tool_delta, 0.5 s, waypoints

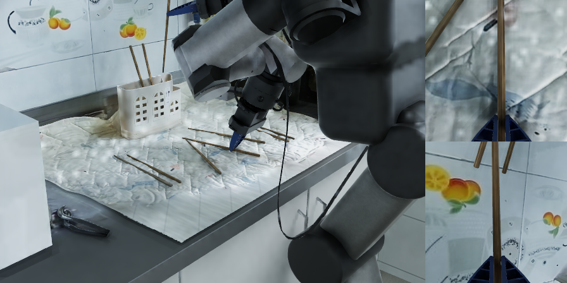R -110 209 1453, -94 27 19, -17 10 -98, 5. L 57 527 1272, -35 91 22, 54 1 84, 6. Camera 547, 0 37 93, 100 0 0

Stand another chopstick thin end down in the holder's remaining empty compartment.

R500500500500500500495 L515499476499502495494
